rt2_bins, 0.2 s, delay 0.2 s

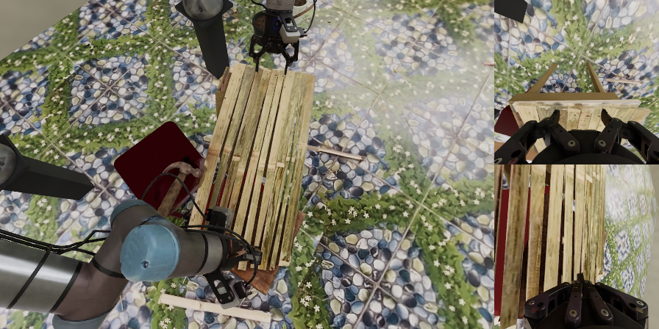R 750 -57 24, 44 29 -85, 71 46 53, 0. L 408 384 17, 28 -39 -88, 82 57 1, 88. Camera 702 -8 600, -21 18 -96, 72 69 -3

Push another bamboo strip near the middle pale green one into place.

0 130 125 133 124 134 128 255 128 128 128 128 128 128 0
